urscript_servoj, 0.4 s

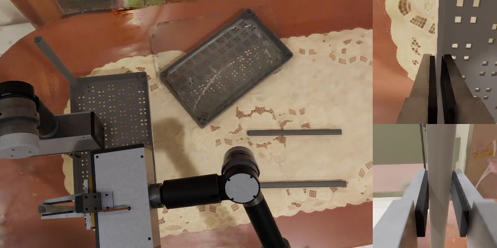R joints 112 -95 -116 -95 75 76 -58, 296 130 283, -10 98 -19, 99 10 -1, 13. L joints -131 -80 161 -101 -50 104 -84, 405 149 103, -13 -1 -99, 10 -100 -1, 3. Camera 301 -69 872, 21 -2 -98, -1 -100 1
servoj([1.9548, -1.6622, -2.0182, -1.6508, 1.3099, 1.3257, -1.0185]) # right
rq_move(215) # right
servoj([-2.2784, -1.3889, 2.8022, -1.7601, -0.8778, 1.8224, -1.4574]) # left
rq_move(246) # left

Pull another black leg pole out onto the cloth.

servoj([1.9958, -1.6575, -2.0319, -1.6773, 1.3154, 1.3212, -0.9537]) # right
rq_move(255) # right
servoj([-2.2800, -1.3929, 2.8055, -1.7584, -0.8731, 1.8247, -1.4641]) # left
rq_move(255) # left
